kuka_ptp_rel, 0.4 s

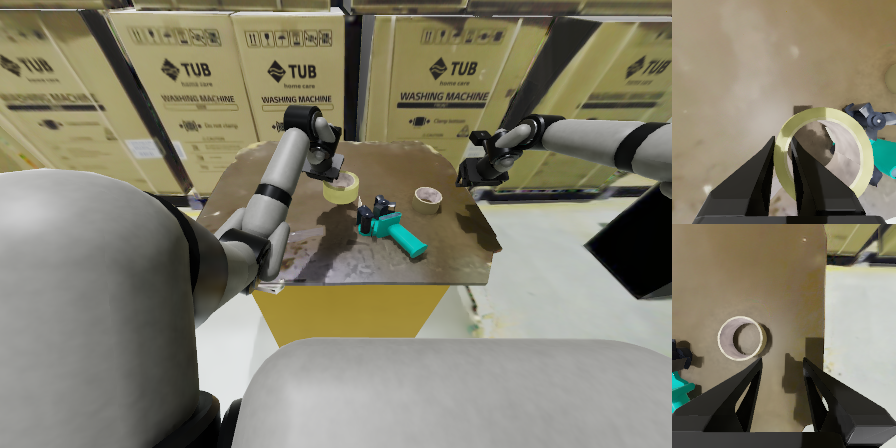R joints -67 44 -66 -62 89 41 6, 626 -320 118, 51 3 -86, 6 -100 0, 50. L joints -30 2 -11 -94 25 88 7, 639 81 123, 48 -16 -86, -34 -94 -1, 19. Torso joints 553. Base. Camera 62 60 522, 70 0 -71, 0 -100 1

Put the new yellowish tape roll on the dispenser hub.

R: PTP_REL {A1 -1.84, A2 -1.01, A3 -4.43, A4 2.22, A5 2.10, A6 -1.39, A7 -1.11}
R: GRIP(50.5)
L: PTP_REL {A1 -4.70, A2 -0.81, A3 -7.63, A4 5.14, A5 -0.03, A6 -3.68, A7 -6.02}
L: GRIP(0.0)
